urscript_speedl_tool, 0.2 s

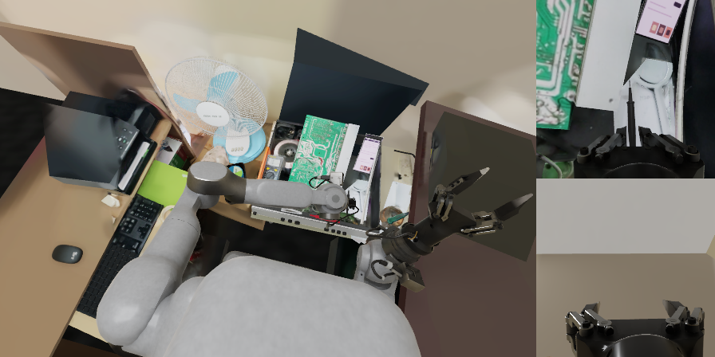R 382 408 151, 42 -84 35, 88 28 -38, 88. L 308 1013 293, 44 87 21, 89 -41 -18, 16. Camera 1028, 0 93 37, 100 0 0

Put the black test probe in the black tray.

speedl(in_tool([0.000, 0.000, 0.000, 0.00, 0.00, 0.00]), a=5) # right
rq_move(0) # right
speedl(in_tool([-0.003, -0.012, 0.000, -0.02, 0.01, -0.01]), a=5) # left
rq_move(242) # left
